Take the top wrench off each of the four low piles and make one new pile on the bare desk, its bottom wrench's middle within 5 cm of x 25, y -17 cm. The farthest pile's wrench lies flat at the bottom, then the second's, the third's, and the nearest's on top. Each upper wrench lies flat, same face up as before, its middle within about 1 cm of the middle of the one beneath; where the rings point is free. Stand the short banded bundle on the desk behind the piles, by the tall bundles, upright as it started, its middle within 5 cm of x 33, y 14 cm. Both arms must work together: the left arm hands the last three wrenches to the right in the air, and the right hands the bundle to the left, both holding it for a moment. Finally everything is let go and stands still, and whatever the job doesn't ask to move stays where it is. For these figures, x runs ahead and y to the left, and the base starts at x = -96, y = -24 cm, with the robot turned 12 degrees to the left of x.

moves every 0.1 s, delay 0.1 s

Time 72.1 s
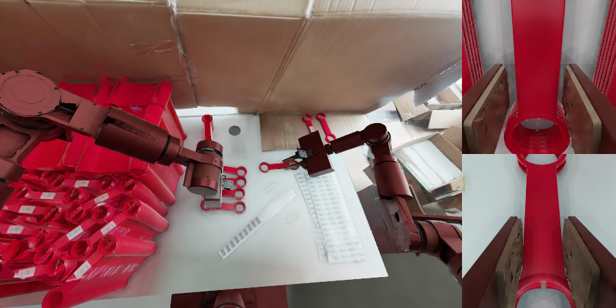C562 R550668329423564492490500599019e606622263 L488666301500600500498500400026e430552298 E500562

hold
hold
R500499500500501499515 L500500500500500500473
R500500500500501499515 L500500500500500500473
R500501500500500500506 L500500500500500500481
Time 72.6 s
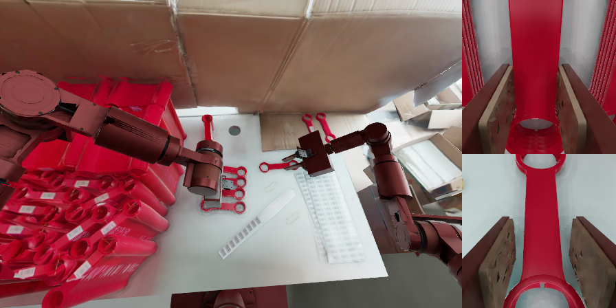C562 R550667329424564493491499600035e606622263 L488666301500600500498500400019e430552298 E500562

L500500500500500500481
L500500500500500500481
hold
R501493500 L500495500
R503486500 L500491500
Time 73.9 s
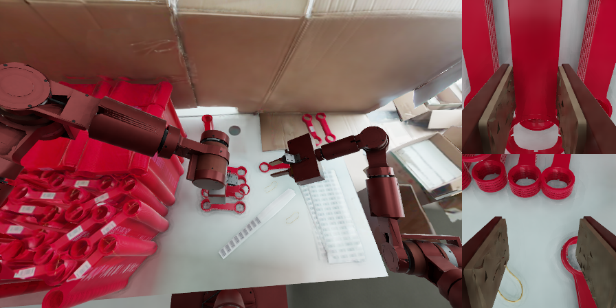C562 R529652313424564497497500600034e596629249 L492657301500600500498500400019e429550298 E500562

R453491470500503501500 Le496510501
R460493473500503500500 Le495511501
R473494482
R484497489
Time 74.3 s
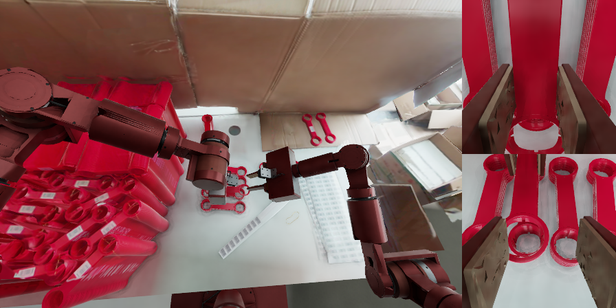C562 R512649302423564500501500600034e587632240 L492657301500600500498500400019e429552299 E500562

R493498496
R498500499
hold
hold
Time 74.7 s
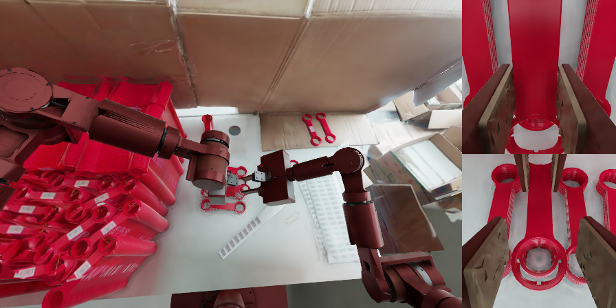C562 R510649301423564501501500600034e585632239 L492657301500600500498500400019e429552299 E500562

hold
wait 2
R496503500
R492507500
R486512500
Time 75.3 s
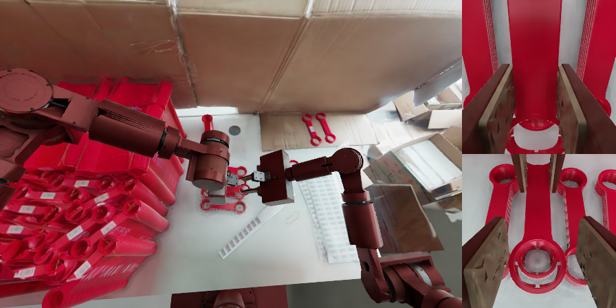C562 R509650301423564501502500600034e584632238 L492657301500600500498500400020e428552299 E500562

R481515500
R484512499500501500500
R489509499
R495505500500500500465
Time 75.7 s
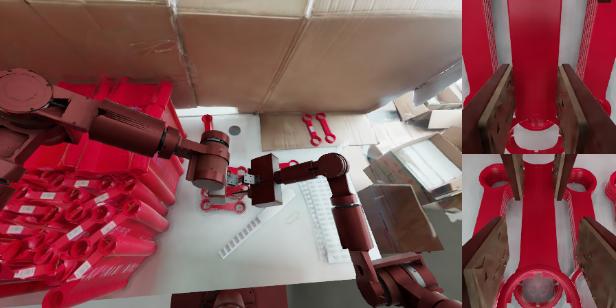C562 R502656301423564502502500600034e582632237 L492657301500600500498500400020e428552299 E500562

R499500500500500500465
R500500500500500500481
R500500500500500500481
R500500500500500500481
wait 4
L500500500500500500514
L500500500500500500513
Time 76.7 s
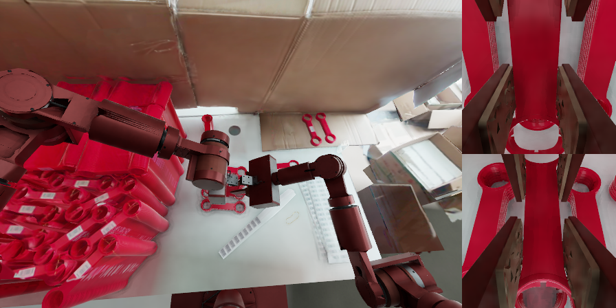C562 R502656301423564502502500600019e581632237 L492657301500600500498500400027e428552299 E500562

L500500500500500500505
hold
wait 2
L500495500
L500489500
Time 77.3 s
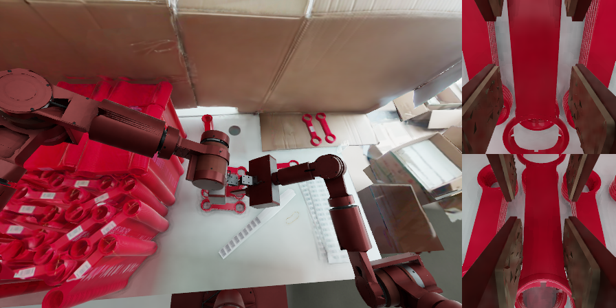C562 R502656301423564502502500600019e582632237 L492656301500600500498500400033e428551299 E500562

R507500502 L499487493
R513500505 L497487485500501500500
R529501511500498500490 L495493477501503500500
R542501516500497501490 L494499471501503500500e495503501
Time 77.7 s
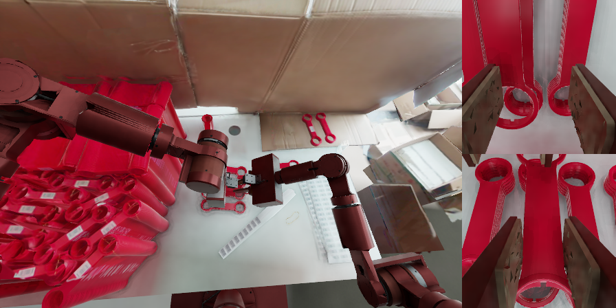C562 R510656304423564500500500600019e587631240 L491652293500600500496500400033e427550299 E500562

R553500520500497501490 L496511480e497515501
R559501522500496500490 L498522491
R561501523500496500490 L499520496
R561500523500497500490 L500515498
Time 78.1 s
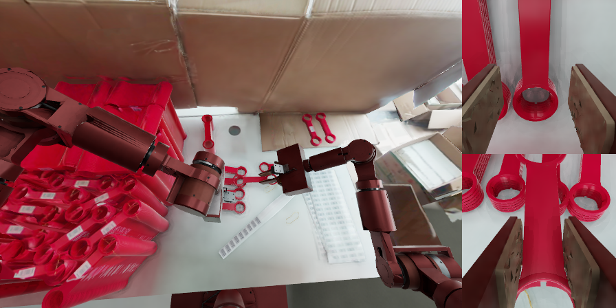C562 R532657312423563496494500600019e598630247 L489658289500600501495501400033e426553299 E500562

R553505520500497500490 L500507500
R543509517 Le497509500
R525511510 Le496510500
R509513504500499500490
